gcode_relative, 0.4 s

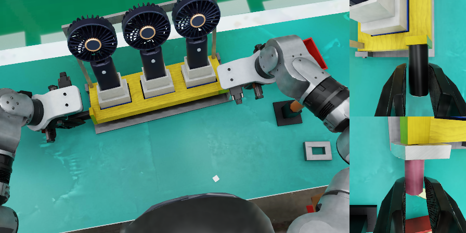R 321 -179 51, 12 16 -98, 99 7 14, 18. L 300 180 60, 5 -51 -86, -100 -8 -2, 19. Camera 98 16 731, 24 -4 -97, -17 -99 0

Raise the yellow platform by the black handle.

T1 G91 G1 X0.8 Y0.1 Z0.8 A0.0 B-0.4 C0.1 S35.3
T2 G91 G1 X0.9 Y-1.0 Z1.0 A0.1 B-0.3 C-0.1 S48.1
